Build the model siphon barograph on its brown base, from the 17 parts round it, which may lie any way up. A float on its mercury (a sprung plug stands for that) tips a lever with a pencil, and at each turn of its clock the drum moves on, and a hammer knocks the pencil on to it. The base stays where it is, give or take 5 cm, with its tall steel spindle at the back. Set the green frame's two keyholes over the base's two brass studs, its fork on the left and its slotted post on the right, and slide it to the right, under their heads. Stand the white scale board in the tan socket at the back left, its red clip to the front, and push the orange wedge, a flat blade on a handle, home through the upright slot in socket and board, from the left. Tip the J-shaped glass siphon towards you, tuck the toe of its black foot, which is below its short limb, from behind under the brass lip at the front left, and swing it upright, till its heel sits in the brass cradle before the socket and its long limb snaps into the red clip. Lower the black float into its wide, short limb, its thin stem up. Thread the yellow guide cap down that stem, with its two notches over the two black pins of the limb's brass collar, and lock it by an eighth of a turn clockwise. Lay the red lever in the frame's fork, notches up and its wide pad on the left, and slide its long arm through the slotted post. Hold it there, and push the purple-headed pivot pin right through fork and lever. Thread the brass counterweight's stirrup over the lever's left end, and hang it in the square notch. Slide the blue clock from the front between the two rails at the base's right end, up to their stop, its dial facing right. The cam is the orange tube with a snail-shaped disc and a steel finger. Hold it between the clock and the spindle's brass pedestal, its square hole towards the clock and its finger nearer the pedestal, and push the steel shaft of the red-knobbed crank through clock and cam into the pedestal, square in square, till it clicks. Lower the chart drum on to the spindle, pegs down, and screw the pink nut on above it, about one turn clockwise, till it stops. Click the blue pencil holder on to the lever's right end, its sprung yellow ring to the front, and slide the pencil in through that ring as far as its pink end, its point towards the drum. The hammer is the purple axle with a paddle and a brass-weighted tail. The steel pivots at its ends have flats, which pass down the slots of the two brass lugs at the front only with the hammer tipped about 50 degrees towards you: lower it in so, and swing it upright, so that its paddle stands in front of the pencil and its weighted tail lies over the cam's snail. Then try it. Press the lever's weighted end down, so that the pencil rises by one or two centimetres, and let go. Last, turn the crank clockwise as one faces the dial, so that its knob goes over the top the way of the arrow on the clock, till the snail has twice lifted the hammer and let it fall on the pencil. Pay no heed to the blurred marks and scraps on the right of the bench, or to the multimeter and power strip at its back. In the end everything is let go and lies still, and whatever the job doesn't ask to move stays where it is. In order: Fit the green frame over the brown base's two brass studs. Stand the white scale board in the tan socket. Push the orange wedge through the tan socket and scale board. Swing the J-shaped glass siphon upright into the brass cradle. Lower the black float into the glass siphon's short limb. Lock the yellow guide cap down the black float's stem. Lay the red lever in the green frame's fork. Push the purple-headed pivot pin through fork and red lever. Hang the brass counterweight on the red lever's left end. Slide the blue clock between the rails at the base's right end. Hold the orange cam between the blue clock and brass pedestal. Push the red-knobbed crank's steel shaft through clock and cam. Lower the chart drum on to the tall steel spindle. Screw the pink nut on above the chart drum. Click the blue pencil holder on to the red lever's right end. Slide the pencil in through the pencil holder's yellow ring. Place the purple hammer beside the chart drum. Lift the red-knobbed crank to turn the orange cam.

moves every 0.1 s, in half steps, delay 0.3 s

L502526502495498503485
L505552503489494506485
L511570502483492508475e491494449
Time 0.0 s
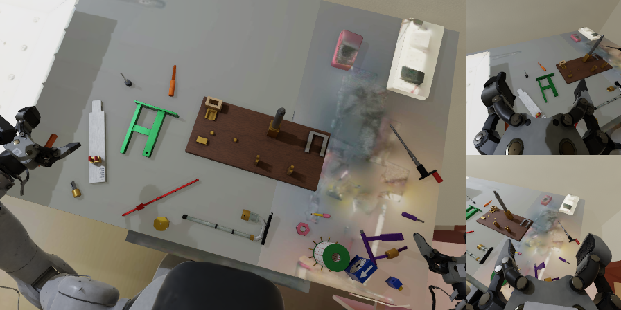C578 R616677248488526596599498513121e587720152 L402672305559525577579499439121e381717208

L513574501481492508483e481484441
L508564498484496510490
L510560500484494510483
L509568502480490511484e478476464
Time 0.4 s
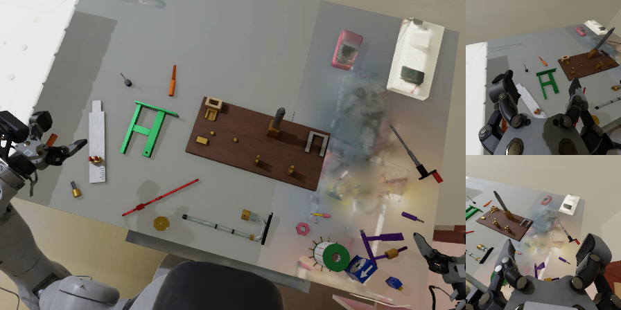C578 R616677248488526596599498513121e587720152 L403682306554533577582497443097e381717203

L512562499483494508490e471468461
L510566498480494511483
L510572500478492513484
L512556499484494510490
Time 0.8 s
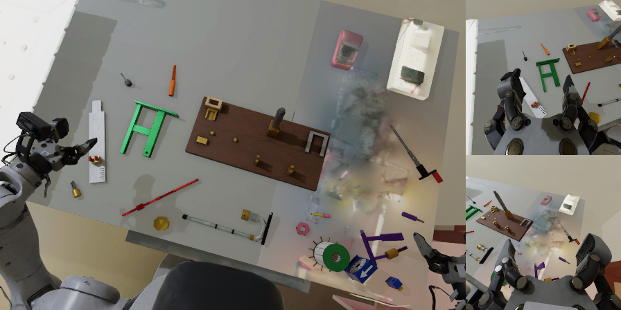C578 R616677248488526596599498513121e587720152 L404694306548545576586496449078e378714197

L510558500482494510487e476470491
L510568500478492513489e466462495
L510560498482494510493
L512558499483494508500
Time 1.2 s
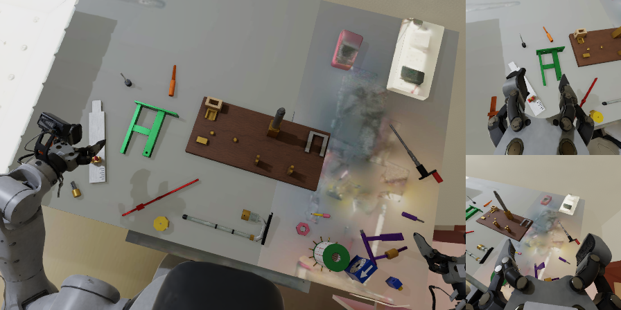C578 R616677248488526596599498513121e587720152 L406707307539558572589496455060e375710194

L511568502480492511500
L510562500482494510500e477470515
L508560500484494510500e475468518
L507562503484494510500
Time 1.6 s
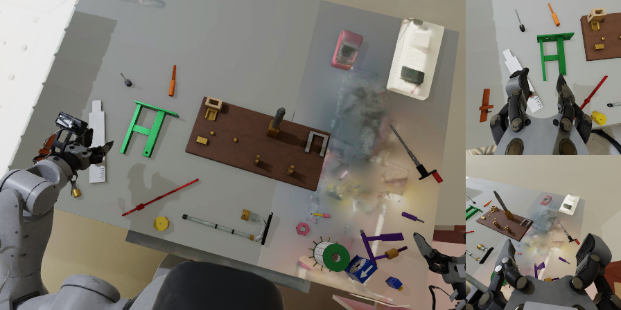C578 R616677248488526596599498513121e587720152 L407719307530569565592497461051e370705195

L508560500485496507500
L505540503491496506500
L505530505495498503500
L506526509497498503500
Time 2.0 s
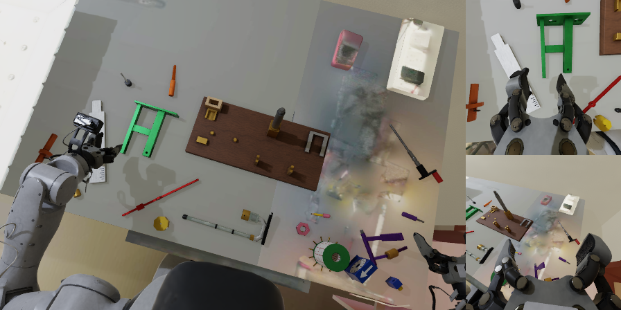C578 R616677248488526596599498513121e587720152 L409732307522578558594498466051e366700199

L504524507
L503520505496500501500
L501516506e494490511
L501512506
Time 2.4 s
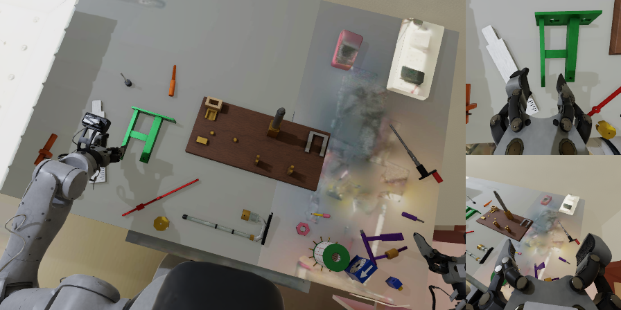C578 R616677248488526596599498513121e587720152 L410738308519581555595499468051e366699202

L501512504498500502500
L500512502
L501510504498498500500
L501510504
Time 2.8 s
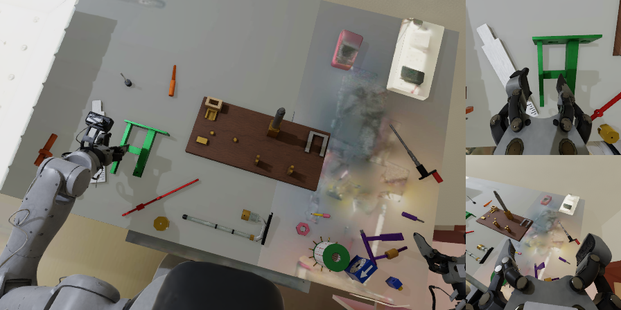C578 R616677248488526596599498513121e587720152 L410741309519582554595499468051e365698204

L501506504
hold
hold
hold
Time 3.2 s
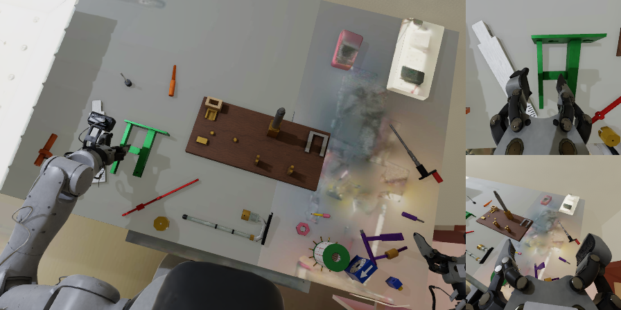C578 R616677248488526596599498513121e587720152 L410743310518583553595499469051e365698205

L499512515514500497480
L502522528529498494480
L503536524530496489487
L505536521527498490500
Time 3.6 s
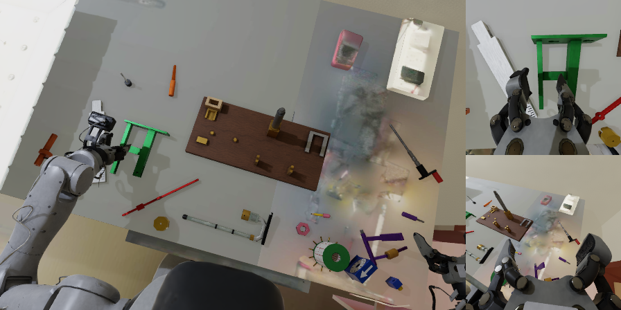C578 R616677248488526596599498513121e587720152 L410743311519581555595500469048e365699205

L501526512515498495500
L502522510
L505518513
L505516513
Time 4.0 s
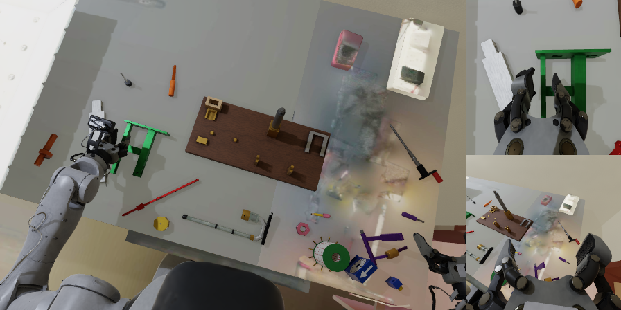C578 R616677248488526596599498513121e587720152 L411747317522566572595501470032e369704198

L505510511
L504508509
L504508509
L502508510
